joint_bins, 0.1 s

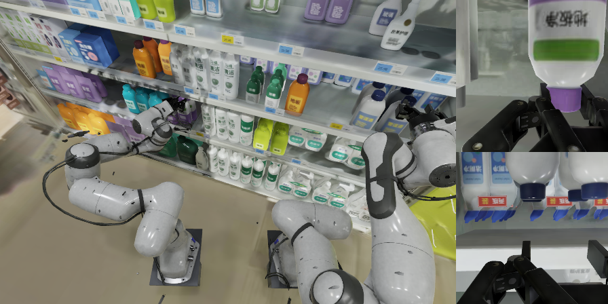R joints -10 -68 -39 -158 -1 171 -37, 306 -594 577, 93 -32 -21, 32 95 0, 65. L joints -101 -74 108 -125 22 197 59, 725 299 229, 85 -45 -27, 47 88 1, 36. Camera -315 10 1140, 60 2 -80, 2 -100 -1

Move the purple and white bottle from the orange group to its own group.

128 128 128 128 128 128 128 188 127 126 129 129 129 128 129 0
